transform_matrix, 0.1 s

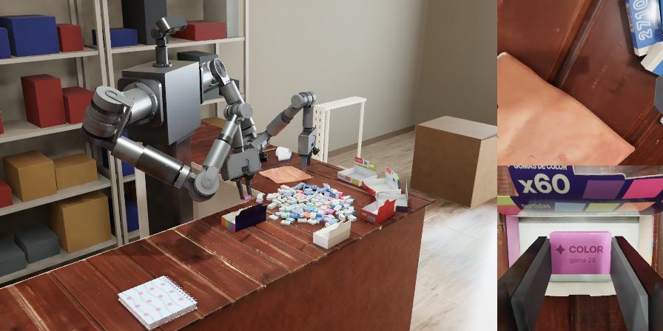R 343 -58 115, 23 -14 -96, -51 -86 0, 27. L 454 411 79, 0 -2 -100, -1 -100 2, 80. Camera 934 -1681 858, -32 88 -34, 94 34 0
right matrix: 0.827 -0.511 0.234 0.343 -0.491 -0.860 -0.140 -0.058 0.273 0.000 -0.962 0.115; gripper: 0.027
left matrix: 1.000 -0.011 0.000 0.454 -0.011 -1.000 -0.015 0.411 0.001 0.015 -1.000 0.079; gripper: 0.080

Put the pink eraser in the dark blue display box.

right matrix: 0.827 -0.511 0.234 0.342 -0.492 -0.859 -0.141 -0.058 0.273 0.002 -0.962 0.115; gripper: 0.023
left matrix: 1.000 -0.011 0.000 0.455 -0.011 -1.000 -0.015 0.409 0.000 0.015 -1.000 0.081
